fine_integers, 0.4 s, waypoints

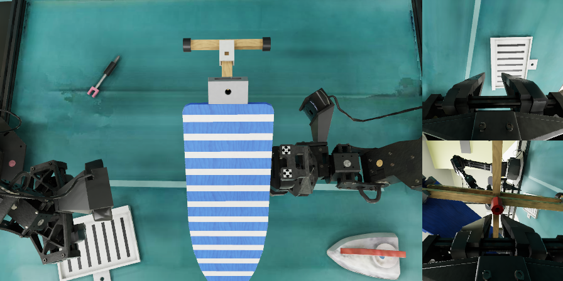R -46 -18 200, -1 100 -2, 3 -2 -100, 11. L -94 239 77, 3 -19 -98, -97 -24 1, 30. Camera -164 5 799, 27 1 -96, 0 -100 -1
-4558,-1819,20040,-15883,-332,-118,1137,-9387,23923,7701,23721,-18467,2112,3032

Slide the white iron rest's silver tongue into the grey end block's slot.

-5951,-798,18678,-15358,4191,4098,0,-9339,24043,7310,23872,-18537,2055,3170
